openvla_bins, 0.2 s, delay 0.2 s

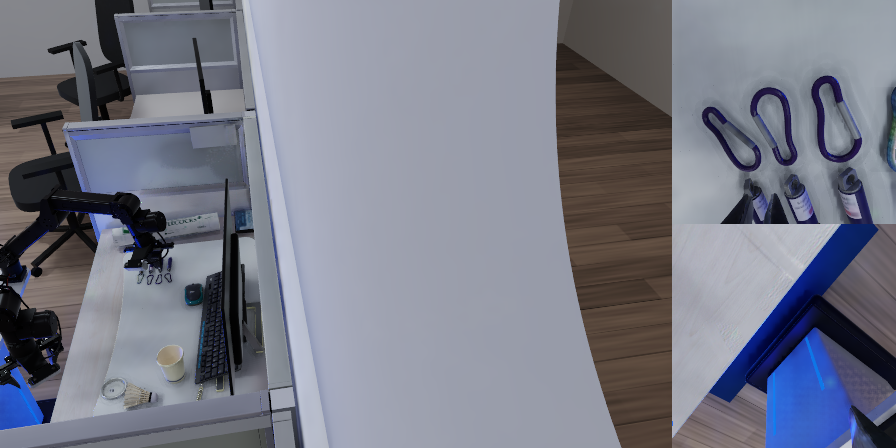R -769 386 1408, -2 80 60, -68 43 -60, 86. L -588 136 1820, 22 79 57, -97 9 24, 10. Camera 1305, 0 -80 -60

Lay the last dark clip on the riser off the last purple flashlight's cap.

128 128 128 128 128 128 255 114 122 129 127 121 126 243
